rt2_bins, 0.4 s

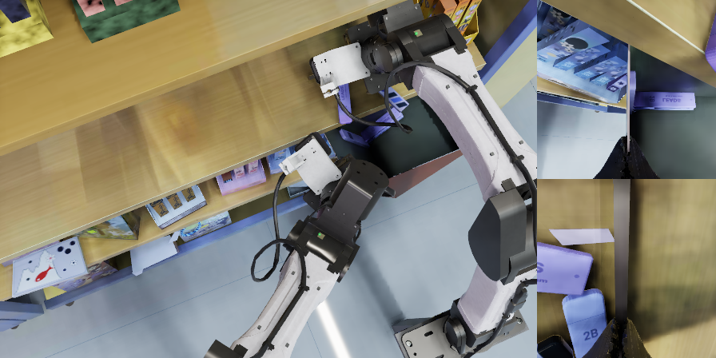R 462 -232 597, 40 1 -91, 91 1 40, 5. L 321 -147 548, 60 -43 -68, 12 -79 60, 2. Camera 130 65 1470, 23 -9 -97, -38 -92 0

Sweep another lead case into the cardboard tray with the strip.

0 99 128 129 126 143 127 255 128 128 128 128 128 128 255
